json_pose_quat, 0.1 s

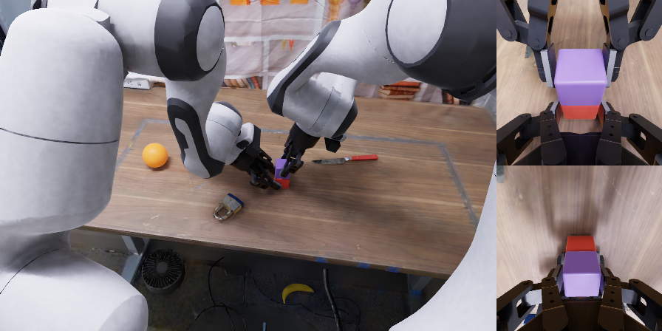R 524 -14 73, -3 34 -94, -100 -8 0, 43. L 521 6 21, 6 -76 -65, -100 -7 -1, 45. Camera -117 -2 703, 70 10 -70, 14 -99 0
{"right": {"position": [0.524, -0.014, 0.073], "rotation": [0.118, -0.724, 0.668, 0.128], "gripper": 0.043}, "left": {"position": [0.521, 0.006, 0.021], "rotation": [0.284, 0.664, -0.618, 0.310], "gripper": 0.045}}

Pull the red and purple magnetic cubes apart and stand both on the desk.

{"right": {"position": [0.523, -0.014, 0.074], "gripper": 0.003}, "left": {"position": [0.521, 0.007, 0.023], "rotation": [0.285, 0.668, -0.614, 0.308], "gripper": 0.004}}
